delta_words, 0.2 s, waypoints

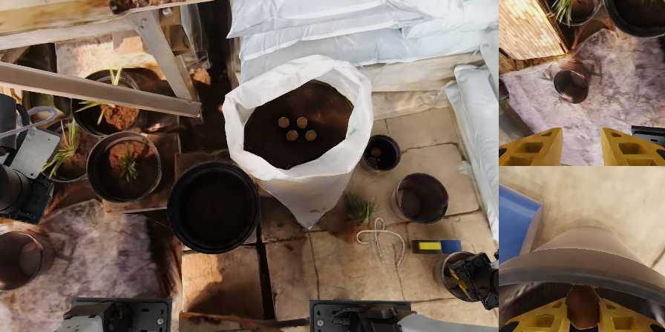R 500 808 -89, -3 100 -1, 45 0 -89, 16. L -354 491 67, -39 92 7, 88 40 -25, 25. Camera 881, -1 97 22, 100 1 0

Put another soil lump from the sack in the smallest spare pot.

R right 2 up 2 tipaway 0 close 2 L right 0 open 1
